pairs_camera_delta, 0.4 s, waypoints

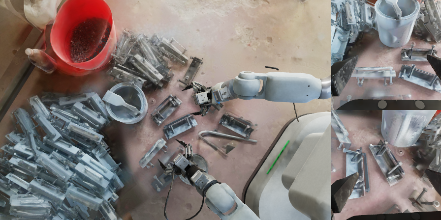R 87 -32 1369, -70 19 69, -31 -95 -6, 101. L 6 154 1268, -61 -48 64, 67 -74 8, 101. Camera 1508, 0 -10 -100

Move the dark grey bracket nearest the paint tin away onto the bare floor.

R: position x=-36 y=+21 z=+39 rotation rx=+13.5 ry=+10.3 rz=-20.9
